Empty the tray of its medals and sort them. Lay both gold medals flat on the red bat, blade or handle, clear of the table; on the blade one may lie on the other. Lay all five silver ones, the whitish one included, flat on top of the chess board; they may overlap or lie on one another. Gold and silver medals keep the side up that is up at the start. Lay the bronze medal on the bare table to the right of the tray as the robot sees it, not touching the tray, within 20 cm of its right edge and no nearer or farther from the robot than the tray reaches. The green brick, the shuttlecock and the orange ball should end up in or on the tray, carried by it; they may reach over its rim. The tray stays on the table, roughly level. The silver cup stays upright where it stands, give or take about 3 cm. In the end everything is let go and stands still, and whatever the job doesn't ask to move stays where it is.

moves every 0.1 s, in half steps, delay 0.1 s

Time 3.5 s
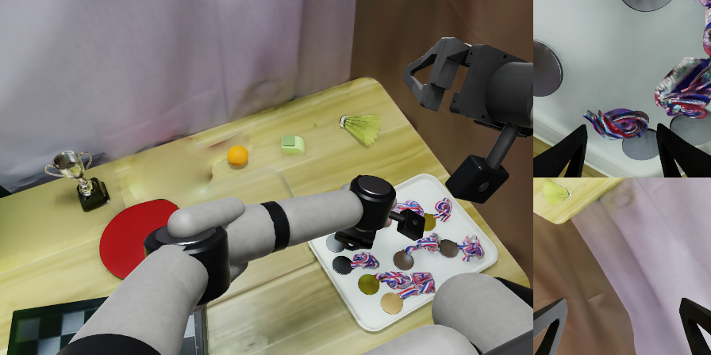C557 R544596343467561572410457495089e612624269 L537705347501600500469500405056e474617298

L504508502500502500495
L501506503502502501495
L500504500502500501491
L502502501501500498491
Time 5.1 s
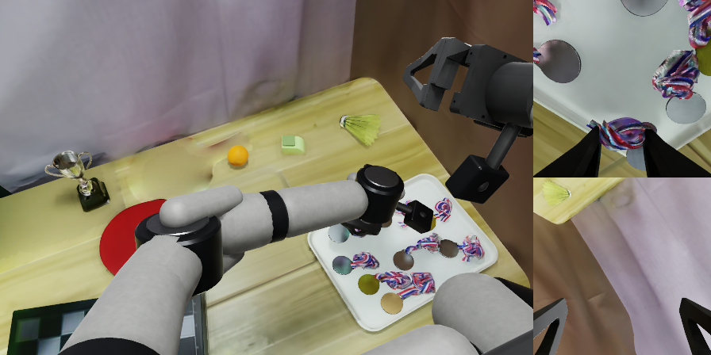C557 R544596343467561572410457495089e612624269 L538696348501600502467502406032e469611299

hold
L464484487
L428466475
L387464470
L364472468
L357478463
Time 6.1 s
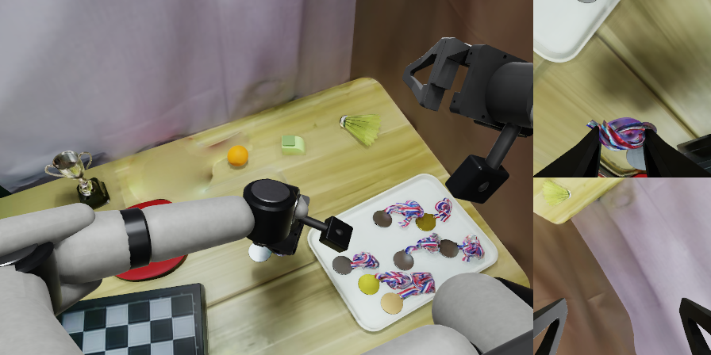C557 R544596343467561572410457495089e612624269 L495684332501600502468502405032e433596281

L363490454
L366490453
L365492455
L366494453
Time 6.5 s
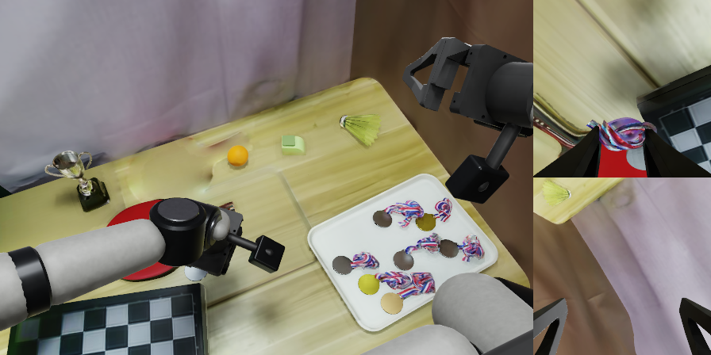C557 R544596343467561572410457495089e612624269 L468682322501600500468501405032e421585263

L365496455
L366500453
L366504453
L362514452
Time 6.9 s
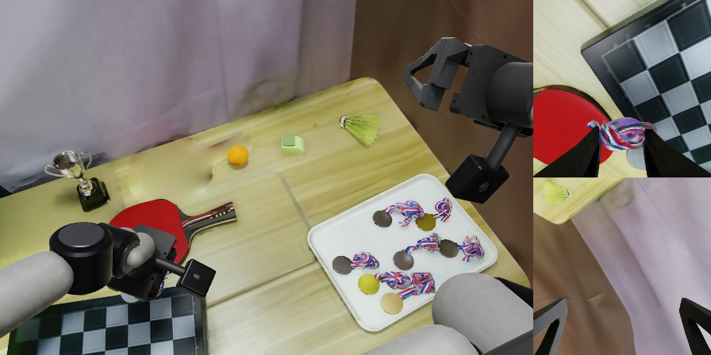C557 R544596343467561572410457495089e612624269 L443682313502600501467502406032e416578246

L368518452
L384528456
L396536459
L425544471
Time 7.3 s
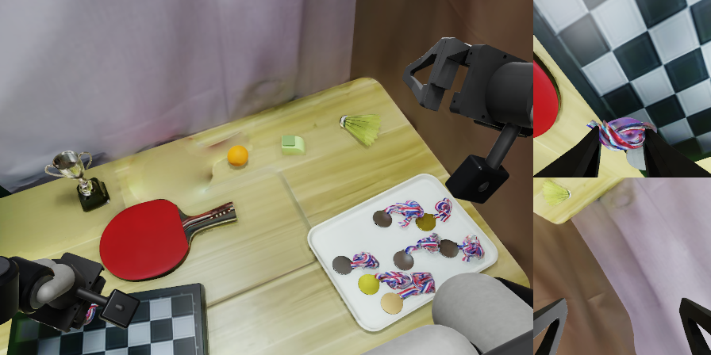C557 R544596343467561572410457495089e612624269 L418687304501600500468501405032e415577238

L445546482
L475544487
L493540495
L505524504501504498516
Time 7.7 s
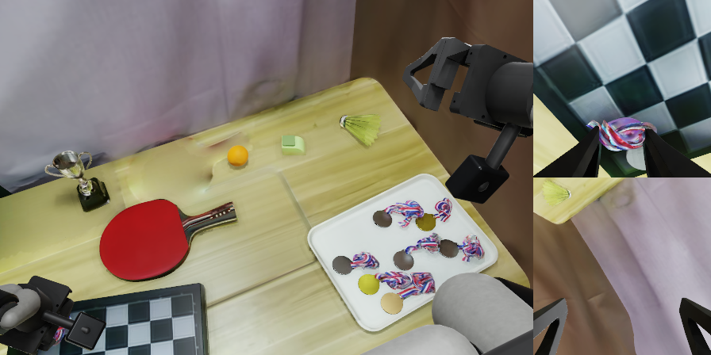C557 R544596343467561572410457495089e612624269 L410695300500600500469500405032e414580238

L506512507501502498516
L500502504502502501511
L500502504
L503502503
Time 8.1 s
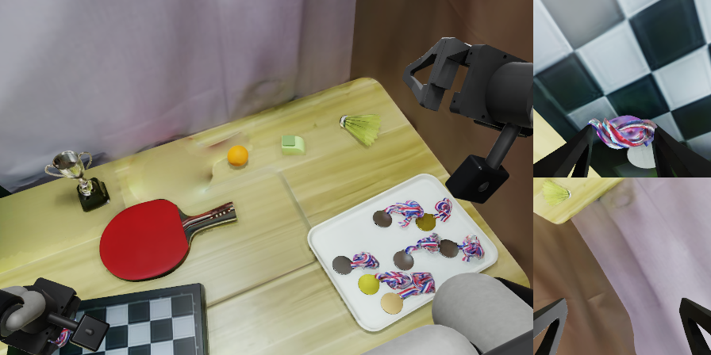C557 R544596343467561572410457495089e612624269 L410696300500600500468500405047e414582239

L505502504
hold
hold
hold
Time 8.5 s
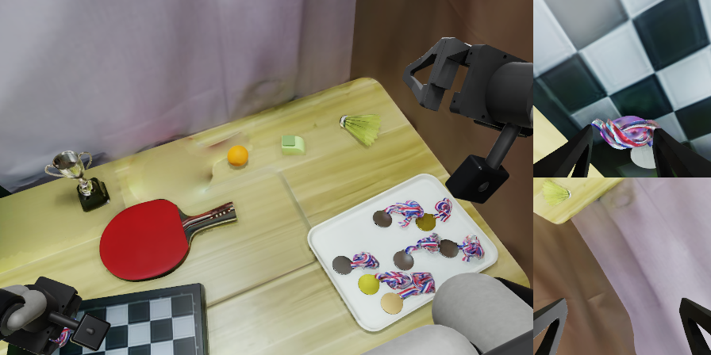C557 R544596343467561572410457495089e612624269 L410696301500600501468501405047e414581239

hold
L514472504
L528446505
L563432520
L585440520
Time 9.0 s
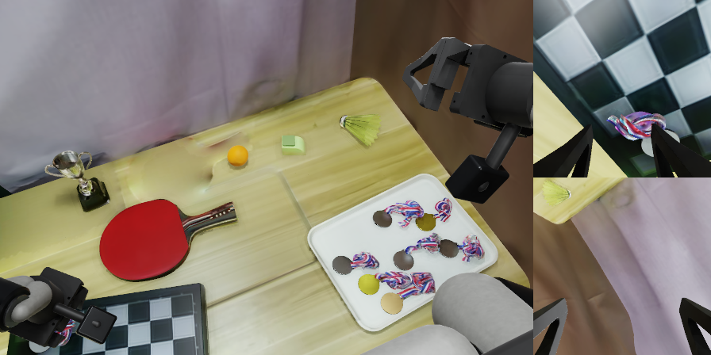C557 R544596343467561572410457495089e612624269 L416688304500600503467503406047e415579238

L615458521
L624470525
L629482528
L630488526
